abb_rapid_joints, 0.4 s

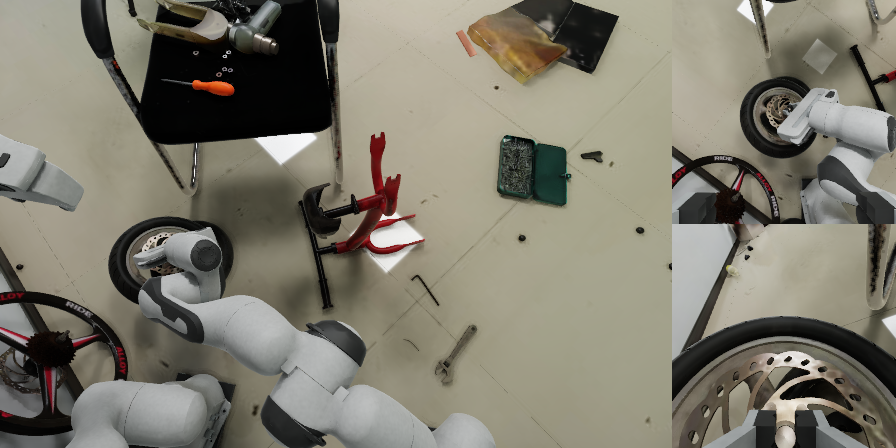R joints 64 52 3 -76 40 172 33, 381 458 207, 19 70 -69, 67 -60 -43, 10. L joints 6 -31 14 -108 7 78 65, 321 476 616, 0 0 -100, 0 -100 0, 78. Camera 150 -68 1166, 37 7 -92, 19 -98 0
T_ROB_R: MoveAbsJ [64.0,52.0,2.9,-76.1,40.3,171.9,33.2], vmax, fine, tool0;
T_ROB_R: g_MoveTo 10.0;
T_ROB_L: MoveAbsJ [6.1,-30.9,14.1,-107.8,7.3,77.6,64.7], vmax, fine, tool0;
T_ROB_L: g_MoveTo 78.0;

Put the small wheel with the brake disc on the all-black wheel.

T_ROB_R: MoveAbsJ [63.8,52.6,3.2,-76.0,40.4,172.4,32.8], vmax, fine, tool0;
T_ROB_R: g_MoveTo 0.0;
